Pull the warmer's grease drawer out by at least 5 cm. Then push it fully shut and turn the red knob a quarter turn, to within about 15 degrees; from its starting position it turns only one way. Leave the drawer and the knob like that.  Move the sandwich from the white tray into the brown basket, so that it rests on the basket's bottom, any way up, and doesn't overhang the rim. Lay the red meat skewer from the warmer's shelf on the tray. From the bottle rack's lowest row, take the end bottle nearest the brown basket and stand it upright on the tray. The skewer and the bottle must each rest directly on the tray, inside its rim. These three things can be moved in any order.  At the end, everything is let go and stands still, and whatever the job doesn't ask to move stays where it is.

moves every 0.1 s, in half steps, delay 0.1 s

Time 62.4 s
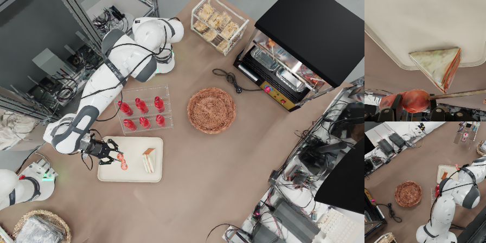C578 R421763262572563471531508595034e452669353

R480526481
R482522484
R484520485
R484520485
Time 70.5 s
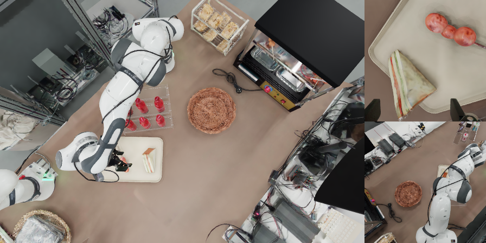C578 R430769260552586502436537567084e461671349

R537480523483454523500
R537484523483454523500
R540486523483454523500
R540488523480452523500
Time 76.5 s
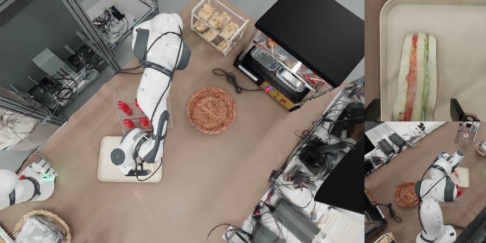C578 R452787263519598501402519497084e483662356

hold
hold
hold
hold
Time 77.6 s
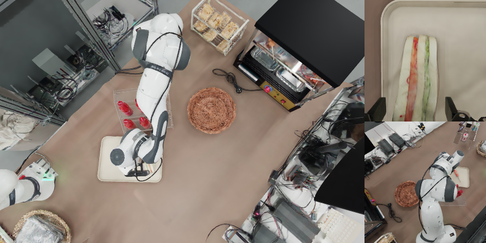C578 R453787262520598501402520497069e483662356

R500500503501500501460
R500500503501500501460
R500500503501500501460
R500500503501500501461
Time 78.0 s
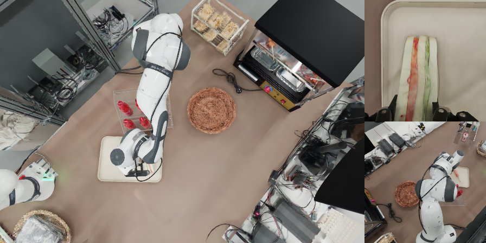C578 R453787262520598501402520497038e483662356

R500500503501500501462
R500500503501500501462
hold
hold
hold
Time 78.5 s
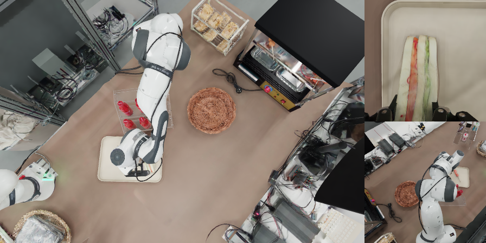C578 R453787262519598501402519497038e483662356

hold
R498468504
R498438504
R513396515
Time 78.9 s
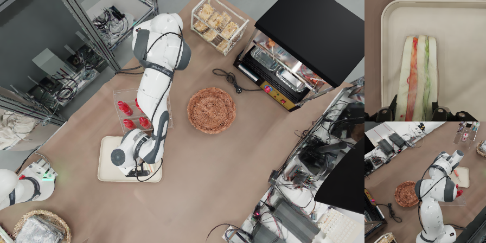C578 R453787262518598501402518497038e483662357

R531360526
R556374544497500494490
R573402563498500491490
R584436581498500491490
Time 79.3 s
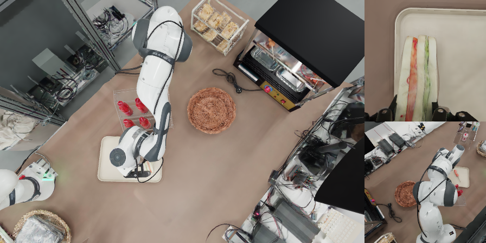C578 R455772263516599501401516496038e484655363

R566466573499500493490
R564480571
R563486567
R570486572
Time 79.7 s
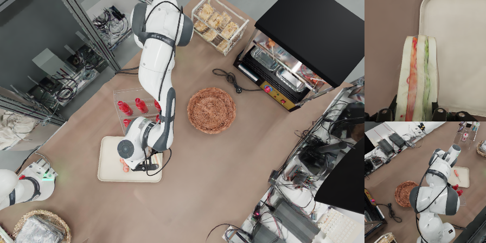C578 R466767272517598503402517496038e484648372

R559486560494502497490
R563482561493500495490
R565482563493500495490
R570482569493502495490
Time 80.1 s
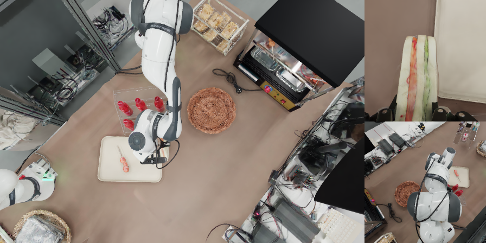C578 R475767279517599504401517497038e484643380

R561482558495502494490
R565482560493500493490
R566482561493500493490
R574482568492500494490
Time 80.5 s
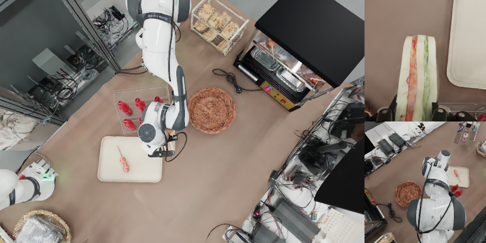C578 R484766287517599504401517497038e481640387

R565484557492500494490
R569482559492500494490
R571482560493500493490
R576482566493500493490
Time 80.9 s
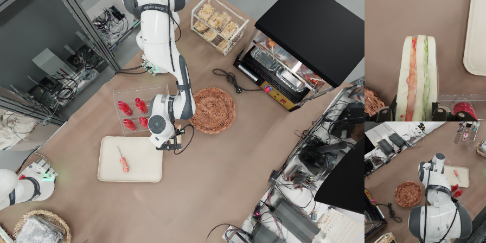C578 R493766295516599504401516497037e478637393

R565482554493500493490
R568482557492500494490
R569482559493500495490
R577482565493500495490
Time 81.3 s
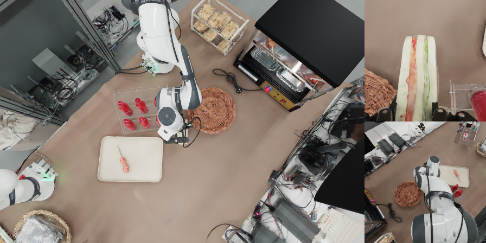C578 R502765303516599504401517497037e474635398

R565482554493500493490
R565482554493500493490
R565482557493500493490
R573484563493500495490
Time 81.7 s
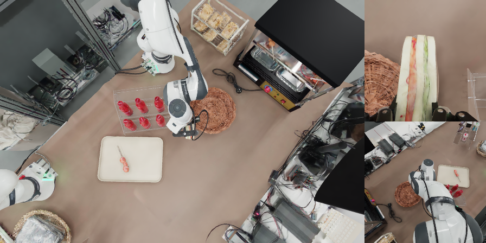C578 R512765311517599504401517497037e471634402

R561484553493500495490
R565484554492500494490
R567484556493500493490
R572484562495500494490
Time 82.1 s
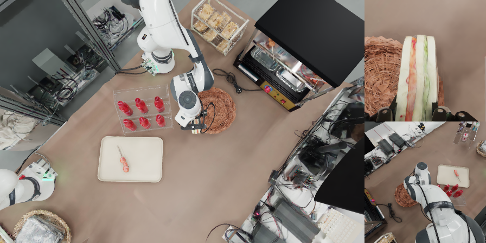C578 R521764319516599504401517497037e470634406

R560484551495500494490
R561486553493500495490
R564488556493500495490
R572490562493500495490
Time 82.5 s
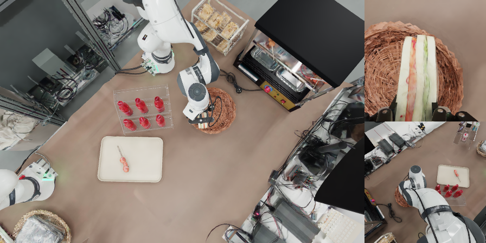C578 R531764326517599504401517497037e469633408

R558490550495500494490
R551510545495500494490
R547532541495500494490
R549548542495502494490
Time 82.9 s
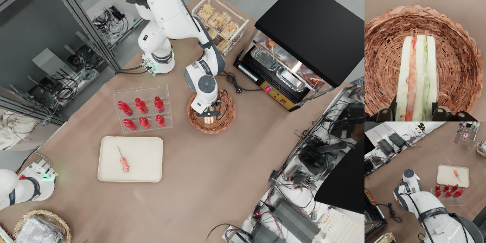C578 R540765334516599503401517496037e470633409

R541544533497502494490
R529548520
R519548507497502494490
R513546499496502496490
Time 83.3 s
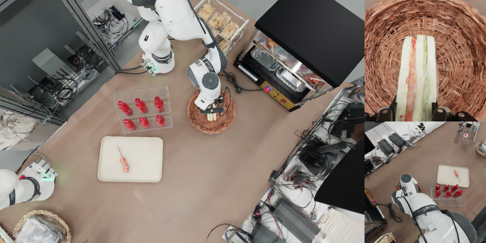C578 R544772339517599503402517497037e475634407

R509542498496500496490
R507536499496498496490
R507528499496498496490
R507522499496498496490
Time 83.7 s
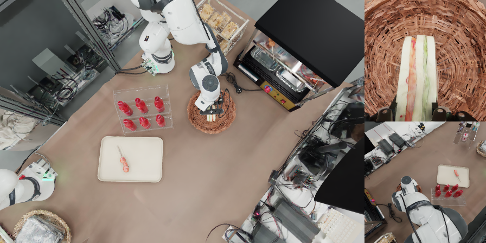C578 R545778339517599502401517498037e480634404

R507518499497498494490
R509516498496498493490
R509516498496498493490
R507512496496498496490
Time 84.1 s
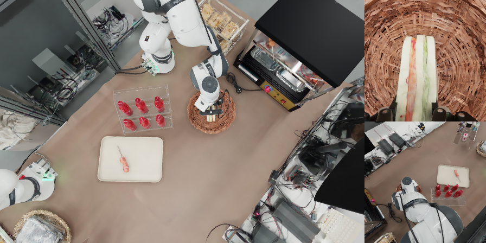C578 R545781339517599503401517498037e483635403

R506508497496498496490
R506506497496498496490
R506504497496498496490
R506504497496498496490
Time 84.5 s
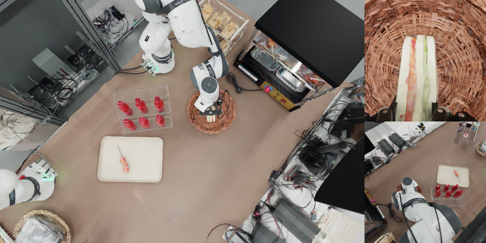C578 R545782339517598503402518498037e484635402

R506502497496498496490
R506502497
R504502499
hold
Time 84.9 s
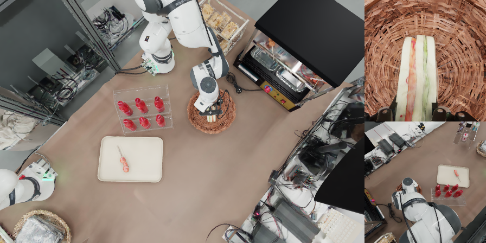C578 R545783339519598502402519497037e485635402

hold
hold
hold
hold
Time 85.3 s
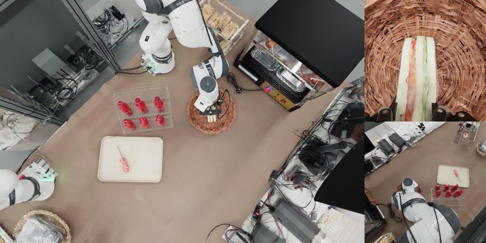C578 R546783339520598501402520497037e485635402

hold
R500500503501500501535
R500500503501500501535
R500500503501500501535
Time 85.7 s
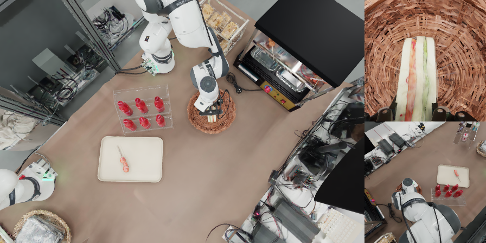C578 R546783339520598501402520497040e485635402

R499500501501500501529
R499496499500500500520
R500494497500500500512
R500494497
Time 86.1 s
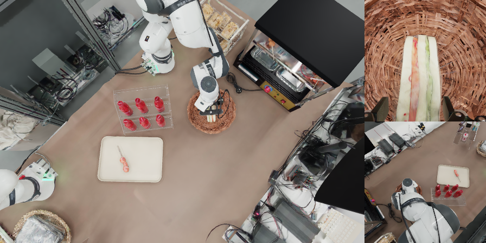C578 R546783339519598501402519496070e486636402

R500494497
R500494497
R499496499
R497496500
